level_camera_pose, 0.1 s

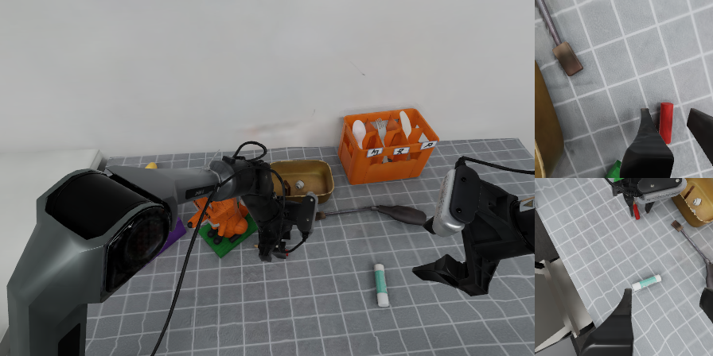R 214 396 203, -45 87 23, 46 0 89, 69. L 13 585 318, 25 97 -6, -26 1 -97, 40. Camera 616, -3 75 66, 100 3 0
R553599301455587523546500589069 L503646329525597494474501403040

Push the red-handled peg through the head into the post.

R553599301456587523546500589070 L503649328525597493474500403034
